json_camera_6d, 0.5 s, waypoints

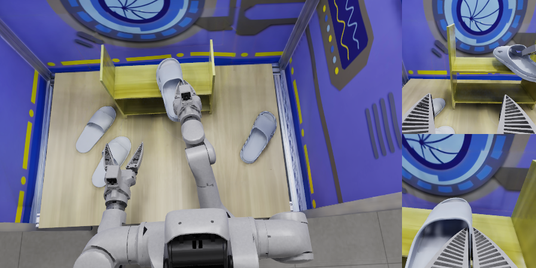R -72 -198 1202, -16 -66 73, 98 -18 5, 3. L -282 45 1130, -4 -77 64, 100 -4 1, 119. Camera 1398, -1 -30 -95
{"right": {"position": [-0.072, -0.198, 1.202], "rotation": [-0.102, -0.728, -0.678, 0.983, -0.180, 0.046], "gripper": 0.003}, "left": {"position": [-0.282, 0.045, 1.130], "rotation": [-0.019, -0.641, -0.768, 0.999, -0.044, 0.012], "gripper": 0.119}}

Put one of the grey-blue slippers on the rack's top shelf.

{"right": {"position": [-0.050, -0.246, 1.217], "rotation": [-0.038, -0.732, -0.680, 0.998, -0.060, 0.009], "gripper": 0.000}, "left": {"position": [-0.282, 0.045, 1.130], "rotation": [-0.019, -0.641, -0.768, 0.999, -0.044, 0.012], "gripper": 0.119}}
